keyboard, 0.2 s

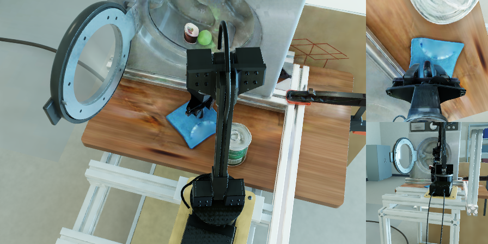R 38 819 516, -5 99 9, -72 3 -70, 27. Camera 864, 0 86 50, 100 1 0

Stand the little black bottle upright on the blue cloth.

> d1 r14 s1 z23
